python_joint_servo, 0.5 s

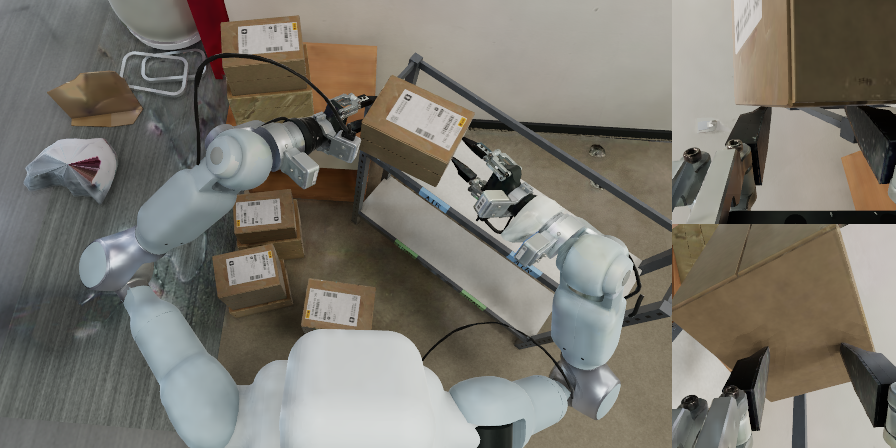R joints -43 39 54 128 5 -16 -66, 469 -201 772, 77 61 -17, 35 -19 92, 47. L joints -14 -49 14 -109 2 20 59, 550 -35 775, 58 -73 -36, -36 17 -92, 47. Camera 46 26 1519, 34 0 -94, 3 -100 1
right.servo_j([-0.745, 0.681, 0.939, 2.232, 0.089, -0.271, -1.152])
right.gripper.move(0.047)
left.servo_j([-0.247, -0.862, 0.252, -1.909, 0.043, 0.342, 1.031])
left.gripper.move(0.047)

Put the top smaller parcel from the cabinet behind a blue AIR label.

right.servo_j([-1.151, 0.867, 1.139, 2.287, -0.174, -0.111, -1.082])
left.servo_j([-0.131, -1.060, 0.446, -1.788, 0.211, 0.241, 0.848])
left.gripper.move(0.046)
